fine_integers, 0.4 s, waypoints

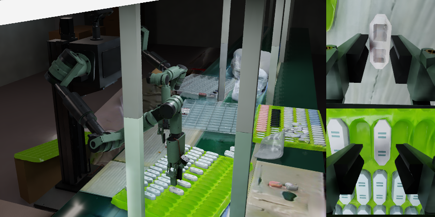R 555 -468 78, 1 3 -100, -18 -98 -3, 34. L 367 -46 35, 3 0 -100, -98 -17 -3, 23. Camera 938 -1677 846, -32 88 -34, 94 34 0
55501,-46787,7794,-30947,2812,-165,3391,36706,-4622,3523,-23849,20082,-317,2314

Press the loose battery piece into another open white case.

55503,-46787,7797,-30947,2810,-167,3523,36830,-4545,3617,-23878,20062,-310,3642
